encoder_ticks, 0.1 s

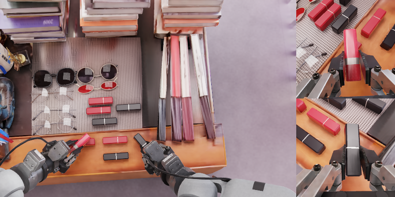R joints -47 52 -55 104 48 -17 36, 275 40 53, 49 42 -77, 66 -75 0, 22. L joints 55 -17 44 -101 -44 -7 -4, 271 237 61, 46 -46 -76, -70 -71 1, 20. Camera 109 26 1384, 23 1 -97, 2 -100 0
1514,2643,1417,3226,2591,1852,2463,22,2674,1852,2554,898,1551,1969,2003,20

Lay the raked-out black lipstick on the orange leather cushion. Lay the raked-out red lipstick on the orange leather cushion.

1503,2650,1403,3191,2567,1882,2450,0,2686,1854,2571,916,1599,1937,2025,0
